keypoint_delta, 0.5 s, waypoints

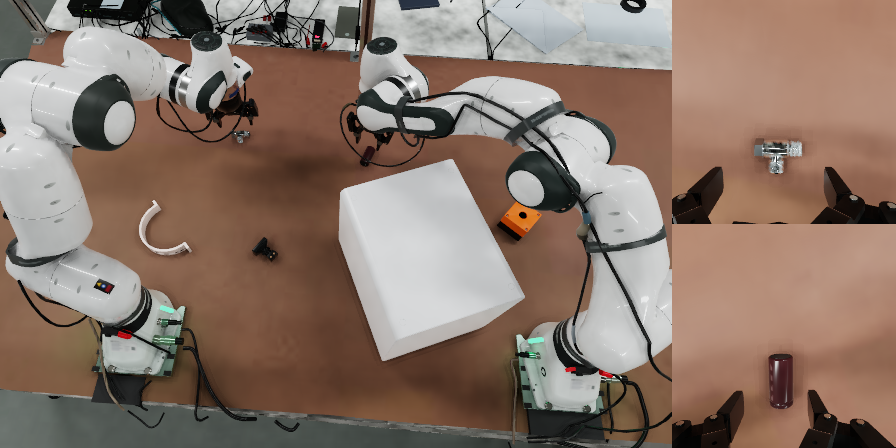R 105 1055 773, 0 100 -1, 92 0 -40, 60. L -295 1057 844, -1 99 13, 99 0 10, 88. Camera 1134, 1 90 43, 100 -1 0

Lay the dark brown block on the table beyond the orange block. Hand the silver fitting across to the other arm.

R504563497496500501504501498 L500563510496500499505500500
